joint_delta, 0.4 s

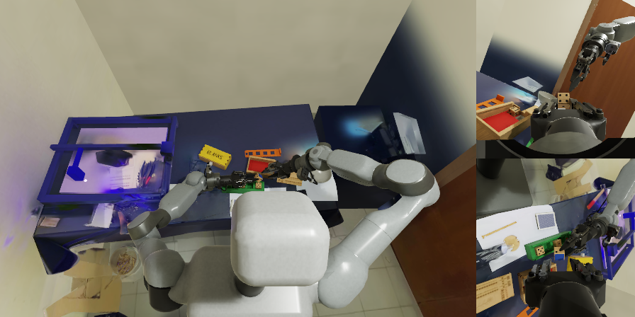R joints 57 44 -122 97 -8 30 -5, 496 -104 194, 16 62 -77, 21 74 64, 45. L joints 21 -61 34 -58 -64 -5 59, 503 -60 152, 10 -99 1, -91 -9 41, 27. Camera -87 24 1347, 50 0 -86, -1 -100 -1

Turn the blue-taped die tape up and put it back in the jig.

R464528510480502489515500 L500500500500500500500473
